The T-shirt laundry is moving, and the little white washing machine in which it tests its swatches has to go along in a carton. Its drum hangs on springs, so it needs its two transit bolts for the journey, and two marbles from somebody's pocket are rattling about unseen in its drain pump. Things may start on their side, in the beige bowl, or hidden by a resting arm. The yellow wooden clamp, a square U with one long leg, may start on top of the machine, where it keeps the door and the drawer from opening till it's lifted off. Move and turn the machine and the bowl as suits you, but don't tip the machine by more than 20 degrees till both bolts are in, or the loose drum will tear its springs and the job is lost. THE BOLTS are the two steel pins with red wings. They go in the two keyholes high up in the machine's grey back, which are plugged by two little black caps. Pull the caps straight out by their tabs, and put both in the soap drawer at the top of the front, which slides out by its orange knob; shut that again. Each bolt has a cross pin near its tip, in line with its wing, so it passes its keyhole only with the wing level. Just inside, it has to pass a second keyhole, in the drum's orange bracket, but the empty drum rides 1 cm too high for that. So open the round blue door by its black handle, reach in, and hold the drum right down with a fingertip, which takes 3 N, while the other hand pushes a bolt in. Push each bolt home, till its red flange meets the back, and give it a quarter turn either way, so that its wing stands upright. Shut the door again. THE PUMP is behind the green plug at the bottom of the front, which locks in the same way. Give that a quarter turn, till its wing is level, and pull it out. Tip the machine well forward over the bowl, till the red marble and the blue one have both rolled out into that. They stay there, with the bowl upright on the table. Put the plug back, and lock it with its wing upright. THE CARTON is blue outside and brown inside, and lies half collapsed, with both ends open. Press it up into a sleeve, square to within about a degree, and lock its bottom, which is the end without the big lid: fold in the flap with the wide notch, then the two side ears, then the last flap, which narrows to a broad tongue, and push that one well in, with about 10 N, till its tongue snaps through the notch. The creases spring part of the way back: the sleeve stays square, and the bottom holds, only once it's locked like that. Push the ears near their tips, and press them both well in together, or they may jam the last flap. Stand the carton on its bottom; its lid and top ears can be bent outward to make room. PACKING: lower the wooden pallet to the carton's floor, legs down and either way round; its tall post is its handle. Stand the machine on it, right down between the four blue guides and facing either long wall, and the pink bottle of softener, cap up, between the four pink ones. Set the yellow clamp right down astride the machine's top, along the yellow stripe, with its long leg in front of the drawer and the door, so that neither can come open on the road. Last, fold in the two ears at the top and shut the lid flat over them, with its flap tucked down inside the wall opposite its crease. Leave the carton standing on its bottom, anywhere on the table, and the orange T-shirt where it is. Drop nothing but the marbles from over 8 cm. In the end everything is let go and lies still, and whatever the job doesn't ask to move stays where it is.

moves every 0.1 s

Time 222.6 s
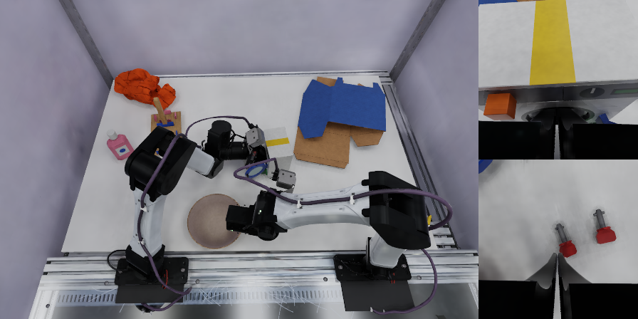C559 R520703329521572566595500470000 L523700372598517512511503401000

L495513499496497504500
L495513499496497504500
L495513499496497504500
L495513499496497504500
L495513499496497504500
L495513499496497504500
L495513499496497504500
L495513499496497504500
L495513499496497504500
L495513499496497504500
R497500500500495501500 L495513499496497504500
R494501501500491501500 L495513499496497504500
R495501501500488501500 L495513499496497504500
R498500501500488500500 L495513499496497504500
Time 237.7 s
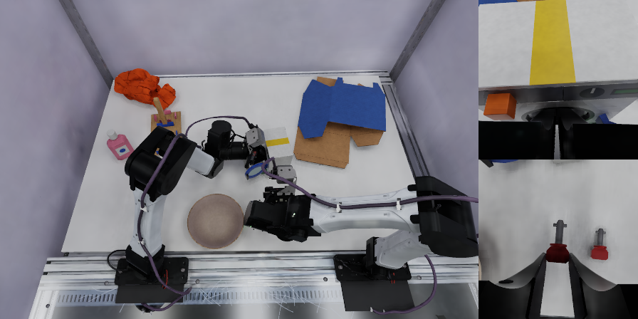C559 R521695330495570571600501506023 L523700372598517512511503401000

R506430518502477499490 L495513499496497504500
R510448521501472497490 L495513499496497504500
R508458522500468497490 L495513499496497504500
R502468524501465499490 L495513499496497504500
R498476525501463501490 L495513499496497504500
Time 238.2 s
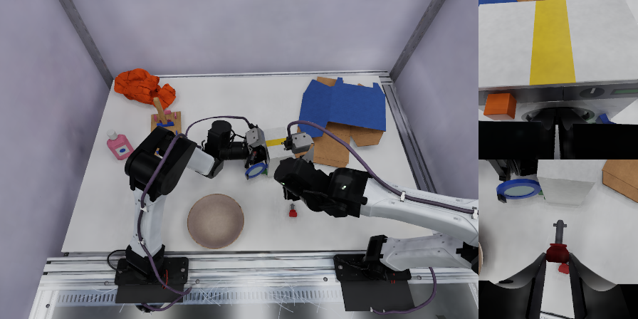C559 R530676341481568571596498528023 L523700372598517512511503401000

R495484526502461502490 L495513499496497504500
R493487526503460503490 L495513499496497504500
R490488528504458506490 L495513499496497504500
R488486528505457508490 L495513499496497504500
R487485530506457510490 L495513499496497504500
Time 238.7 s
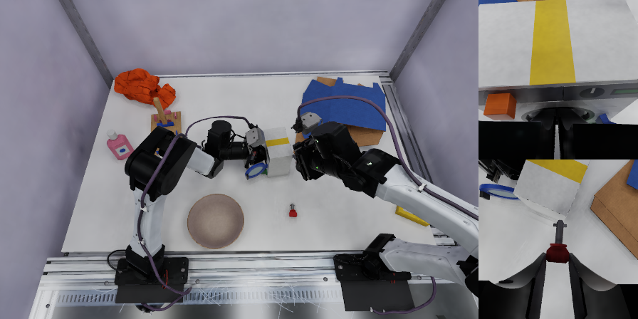C559 R539676353462570560583497556023 L523700372598517512511503401000

R486485530507456510490 L495513499496497504500
R485485531507456511490 L495513499496497504500
R485479534509456512490 L495513499496497504500
R486474535511456514490 L495513499496497504500
R488474534511456514490 L495513499496497504500
